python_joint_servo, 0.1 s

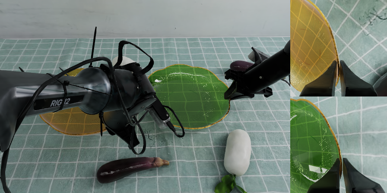R joints 1 126 -88 38 45 -19, 481 -188 37, 26 45 -85, -2 -88 -47, 4. L joints -39 111 -72 32 53 -6, 353 128 62, 35 29 -89, -71 -55 -45, 4. Camera 1 46 521, 70 0 -71, 0 -100 -1
right.servo_j([0.025, 2.205, -1.542, 0.665, 0.785, -0.324])
right.gripper.move(0.004)
left.servo_j([-0.677, 1.931, -1.250, 0.552, 0.924, -0.107])
left.gripper.move(0.004)

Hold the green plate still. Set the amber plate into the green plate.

right.gripper.move(0.000)
left.servo_j([-0.680, 1.899, -1.284, 0.538, 0.974, -0.082])
left.gripper.move(0.000)
